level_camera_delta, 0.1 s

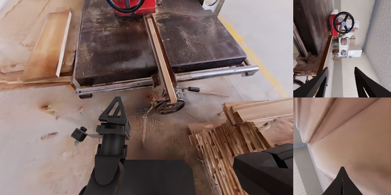R 710 491 53, 71 66 -26, -62 75 23, 0. L -79 333 170, 3 -3 100, 0 -100 -3, 47. Base. Camera 481, 0 87 50, 100 0 0

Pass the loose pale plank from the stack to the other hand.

R501499499500500500500 L500499500500500500501 B500500500
